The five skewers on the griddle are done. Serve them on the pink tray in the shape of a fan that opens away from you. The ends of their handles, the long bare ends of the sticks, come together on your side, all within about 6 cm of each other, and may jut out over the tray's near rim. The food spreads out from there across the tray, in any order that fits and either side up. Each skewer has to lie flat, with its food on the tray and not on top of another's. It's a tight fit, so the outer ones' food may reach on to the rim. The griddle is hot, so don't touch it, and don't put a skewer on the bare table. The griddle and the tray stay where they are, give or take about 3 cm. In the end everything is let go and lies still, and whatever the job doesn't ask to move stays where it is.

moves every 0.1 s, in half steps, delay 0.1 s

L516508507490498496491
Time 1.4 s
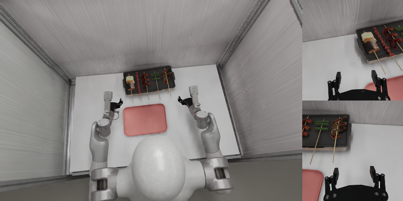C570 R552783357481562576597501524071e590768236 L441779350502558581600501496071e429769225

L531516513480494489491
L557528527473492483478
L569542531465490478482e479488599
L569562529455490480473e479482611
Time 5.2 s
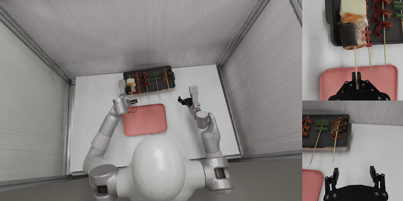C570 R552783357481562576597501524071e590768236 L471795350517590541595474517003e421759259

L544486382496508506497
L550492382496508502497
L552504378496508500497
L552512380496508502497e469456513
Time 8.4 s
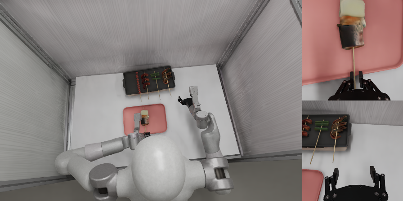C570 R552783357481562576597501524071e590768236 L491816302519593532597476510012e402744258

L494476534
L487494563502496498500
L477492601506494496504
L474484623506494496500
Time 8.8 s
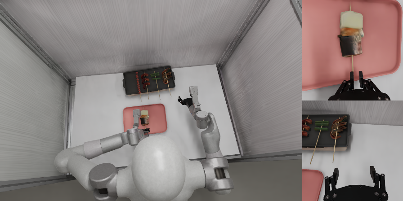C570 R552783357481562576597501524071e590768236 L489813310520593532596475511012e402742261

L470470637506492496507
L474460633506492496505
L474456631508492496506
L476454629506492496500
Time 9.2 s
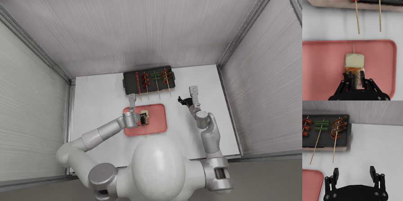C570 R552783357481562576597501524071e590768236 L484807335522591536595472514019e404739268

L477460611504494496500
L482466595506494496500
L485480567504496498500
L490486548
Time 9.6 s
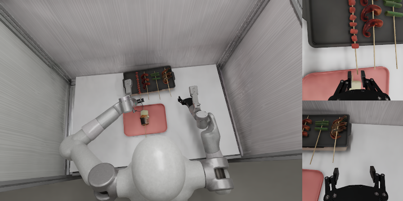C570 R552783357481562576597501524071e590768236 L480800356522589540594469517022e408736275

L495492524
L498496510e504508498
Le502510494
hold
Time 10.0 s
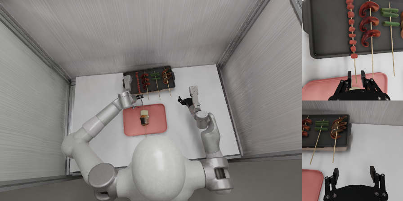C570 R552783357481562576597501524071e590768236 L480798361523589541593468517022e410736277

hold
hold
L504522508500498500500
L511542517500496500500
L513542513498498498492
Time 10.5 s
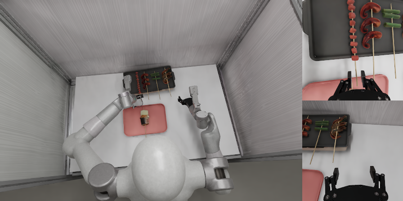C570 R552783357481562576597501524071e590768236 L480801362522588541593468518022e411737277

L510532510498500498492
L502516506500500500480
L502506500500500500484
L502502498500500500493
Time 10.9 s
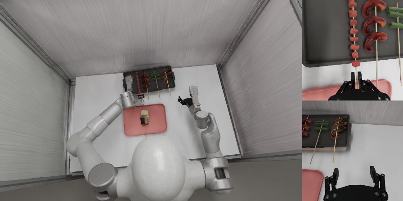C570 R552783357481562576597501524071e590768236 L481806364522588541593468518005e414739278

hold
hold
hold
L502486498
L502474498
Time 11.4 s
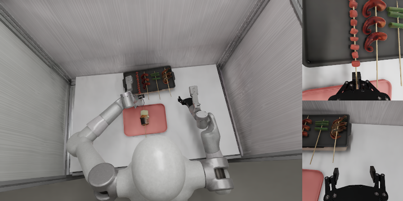C570 R552783357481562576597501524071e590768236 L482806364522589541593468519003e413739278

L501452484
L498440466
L499460478
L498486498
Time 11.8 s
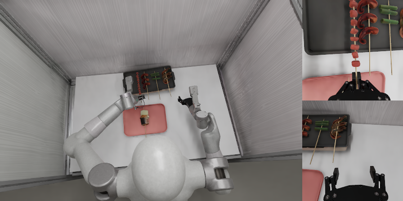C570 R552783357481562576597501524071e590768236 L483798359523589540593468518003e411737277

L496498504
L496496504
L496496502
L496498502
L496498502
hold
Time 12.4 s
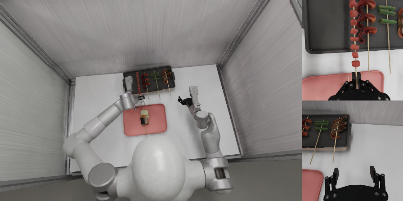C570 R552783357481562576597501524071e590768236 L482797359523589541593468518003e410737277

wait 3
L501502474
L502504450498496500498
L502508414496494500498
L505506392
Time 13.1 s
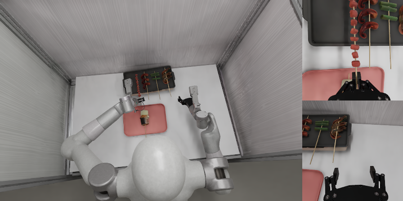C570 R552783357481562576597501524071e590768236 L482797352522589541592468521003e407737273

L505506382496496500498
L503506382496494500498
L505514382496496500498
L506522380494496500498
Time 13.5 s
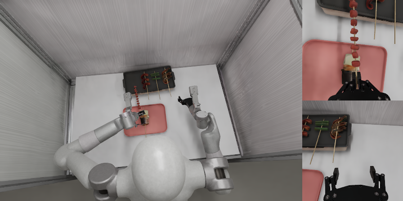C570 R552783357481562576597501524071e590768236 L483797330520589541591468525003e401739263

L505536384494496498498
L505548390496496498498
L502552406494496500498
L506552422494498500498
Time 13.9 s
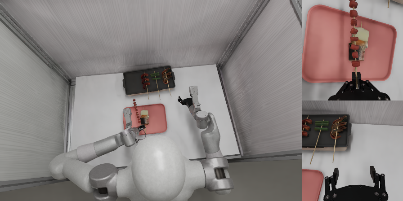C570 R552783357481562576597501524071e590768236 L483804309519590540590468530003e397740253

L502540448
L502532460496498500497
L501516482e500498502
L502508490e500496506
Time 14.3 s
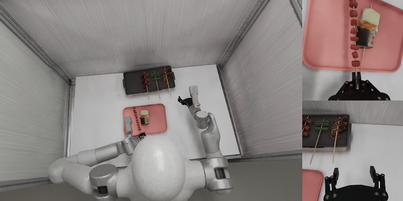C570 R552783357481562576597501524071e590768236 L484811300518590539589468532003e397742248

hold
hold
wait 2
L502514502
L502528504
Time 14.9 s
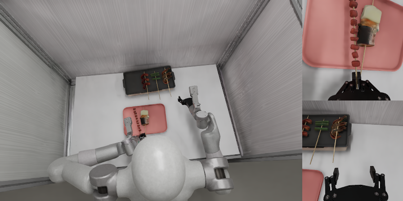C570 R552783357481562576597501524071e590768236 L484812299518590539589468532003e397742249

L502530500
L502524496
L502514496500500500514
L502508496500500500509
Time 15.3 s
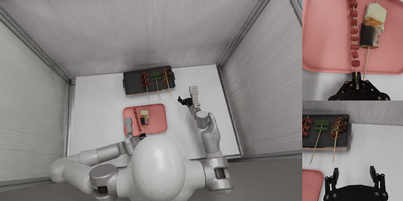C570 R552783357481562576597501524071e590768236 L484817300518590539589468532004e398743249

L502504496500500500506
L502502496
L504500498
L504500498
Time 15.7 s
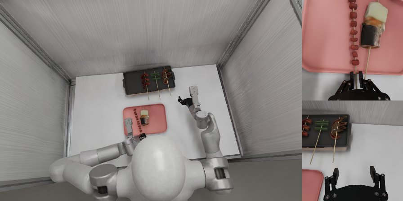C570 R552783357481562576597501524071e590768236 L484817300518590539589468532012e398743249

hold
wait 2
L500482498
L500462500
L505470530502502500500
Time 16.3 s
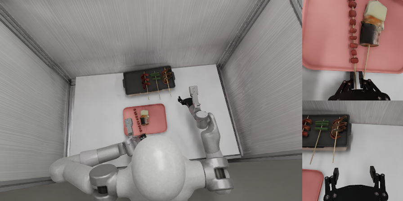C570 R552783357481562576597501524071e590768236 L484815299518591539589469532012e398743249

L507490558502504502500
L510494593502506502500
L515488615502508504500
L514476627504508504506
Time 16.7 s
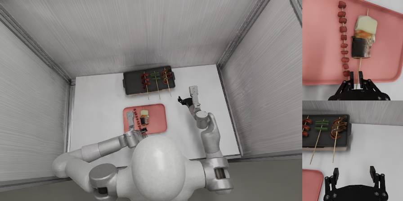C570 R552783357481562576597501524071e590768236 L486813311518591537591470529012e401743256

L516468625504508504506
L514464623504506504508
L516460621504506504505
L514458621504508504505
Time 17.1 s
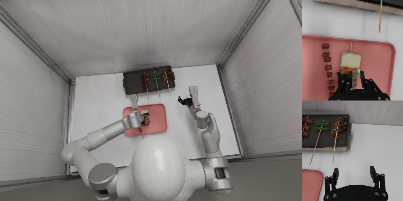C570 R552783357481562576597501524071e590768236 L489808335517592536594473523019e409742270

L516458619504508504500
L513464603504506502500
L512470587502504502500
L507480562
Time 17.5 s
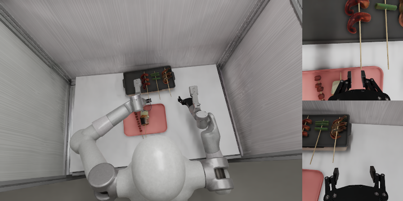C570 R552783357481562576597501524071e590768236 L492802355517591537595475517022e418739282

L510484545502502500500
L505492522
L502494508
L500498502
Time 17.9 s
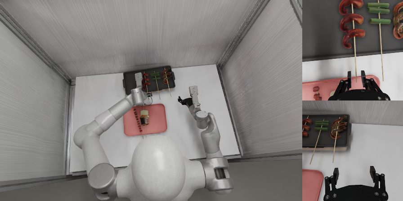C570 R552783357481562576597501524071e590768236 L493800364517592537596476516022e423736287

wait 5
L504520510
L507542518
L510544510498500502491
L508534504498500502491
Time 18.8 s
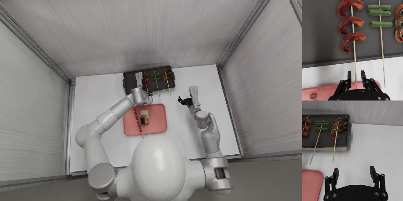C570 R552783357481562576597501524071e590768236 L494804367517591537596476516021e425737287

L504518502500500500480
L500508498500500500484
L500504498500500500494
hold
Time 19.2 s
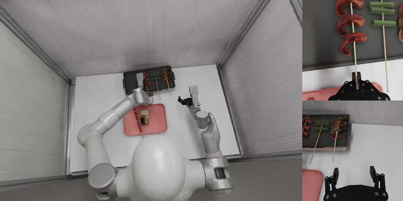C570 R552783357481562576597501524071e590768236 L495807367517591537596476516003e427738288

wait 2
L500490498
L500476498
L501454482
L504438466
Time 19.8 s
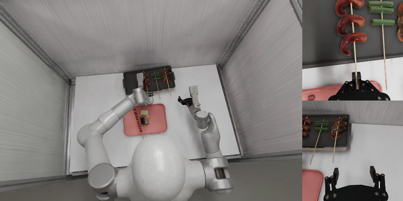C570 R552783357481562576597501524071e590768236 L495804366516592537596477516003e426738288

L503460476
L502484496
L498496502
L500496502
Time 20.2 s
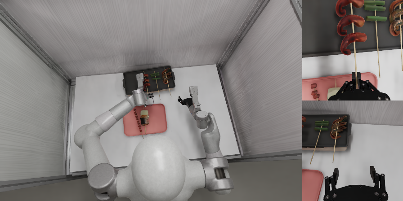C570 R552783357481562576597501524071e590768236 L495798362516591537596476516003e423737287

L500496502
L500496502
L500496502
hold
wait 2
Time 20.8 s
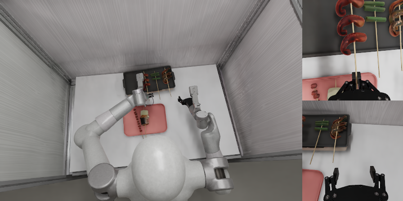C570 R552783357481562576597501524071e590768236 L495798362516591537596476516003e422736286

hold
L501498472498508500497
L503494442498516500497
L504496404496526502497
L508496378494534502497
L508498370494536502497
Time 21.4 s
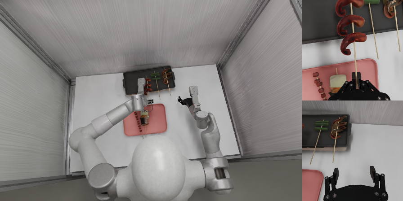C570 R552783357481562576597501524071e590768236 L496796348521592533597477502003e416736282

L506502370496536502497
L508512368494536500497
L508520368494536500497
L506536372494536502497
